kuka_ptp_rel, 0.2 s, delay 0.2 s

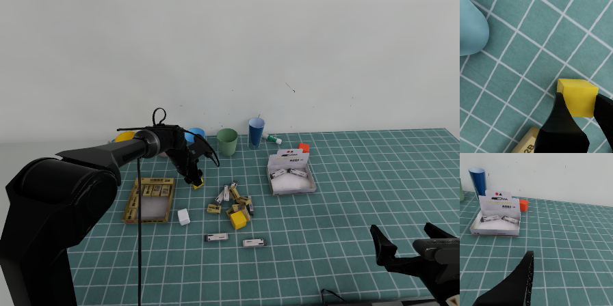R joints -5 1 0 -1 23 -7, 177 -318 177, 93 -10 -35, -5 -99 15, 100. L joints -17 119 -84 -8 47 44, 419 149 41, 12 -17 -98, -84 -55 -1, 36. Camera 25 49 603, 66 -3 -75, -3 -100 1

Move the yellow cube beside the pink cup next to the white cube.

L: PTP_REL {A1 -0.54, A2 -2.16, A3 -0.43, A4 0.62, A5 2.73, A6 -0.92}
L: GRIP(51.1)
